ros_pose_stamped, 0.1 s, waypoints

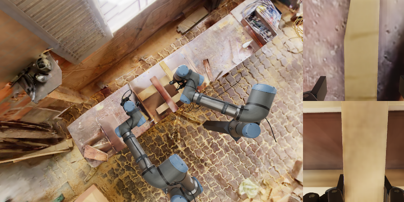R 683 -245 116, 0 0 -100, 13 99 0, 43. L 751 177 51, 0 0 -100, 12 -99 0, 87. Camera 588 119 1370, 8 -8 -99, -67 -74 0
right_pose: {position: {x: 0.6826, y: -0.2455, z: 0.1158}, orientation: {x: 0.063, y: 0.998, z: -0.001, w: 0.000}}
right_gripper: {position: 0.0432}
left_pose: {position: {x: 0.7508, y: 0.1773, z: 0.0513}, orientation: {x: -0.998, y: -0.059, z: -0.001, w: 0.002}}
left_gripper: {position: 0.0871}

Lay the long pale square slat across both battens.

right_pose: {position: {x: 0.6822, y: -0.2350, z: 0.1133}, orientation: {x: 0.058, y: 0.998, z: 0.000, w: 0.001}}
right_gripper: {position: 0.0024}
left_pose: {position: {x: 0.7506, y: 0.1768, z: 0.0506}, orientation: {x: -0.998, y: -0.060, z: 0.000, w: 0.003}}
left_gripper: {position: 0.0876}
